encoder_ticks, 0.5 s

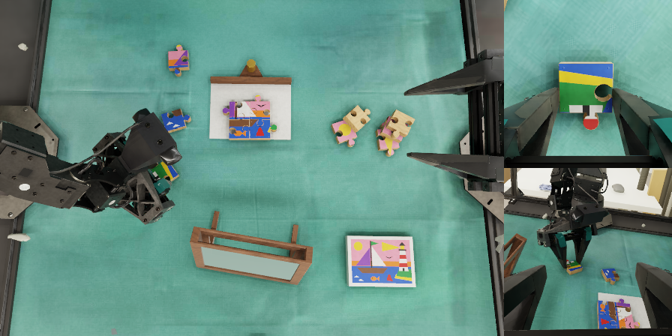R joints 1 -53 71 0 -15 -10, -3 -177 269, -2 100 -5, 99 3 16, 65. L joints -16 -2 54 39 30 -87, -20 176 18, 24 -31 -92, -79 -61 0, 37. Camera -133 8 664, 19 1 -98, 1 -100 0
2061,1441,2856,2050,1879,1939,65,1869,2021,2666,2491,2386,1054,37

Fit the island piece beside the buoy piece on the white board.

2061,1441,2856,2050,1879,1939,65,1872,1987,2650,2442,2418,1107,25
